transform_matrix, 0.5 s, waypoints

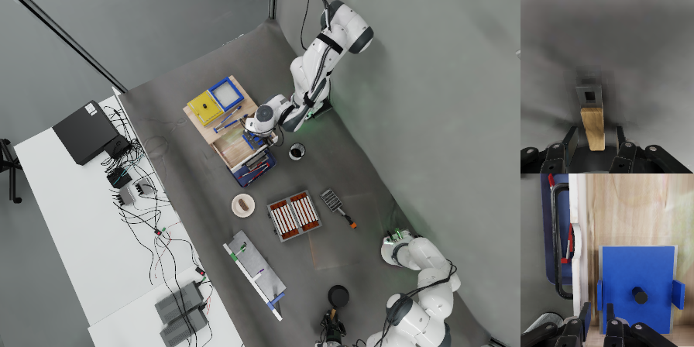R 347 -400 221, 0 -3 -100, 14 -99 3, 18. L 490 627 14, -46 -32 -83, 59 -81 -1, 42. Camera 563 -58 1479, -8 -15 -99, -86 50 0
right matrix: 0.990 0.141 0.001 0.347 0.141 -0.989 -0.033 -0.400 -0.004 0.032 -0.999 0.221; gripper: 0.018
left matrix: 0.667 0.585 -0.461 0.490 0.487 -0.811 -0.324 0.627 -0.563 -0.008 -0.826 0.014; gripper: 0.042

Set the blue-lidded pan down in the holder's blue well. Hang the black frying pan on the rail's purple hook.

right matrix: 0.988 0.157 -0.002 0.349 0.157 -0.987 -0.029 -0.401 -0.007 0.028 -1.000 0.177
left matrix: 0.666 0.586 -0.461 0.490 0.489 -0.810 -0.324 0.627 -0.564 -0.009 -0.826 0.014
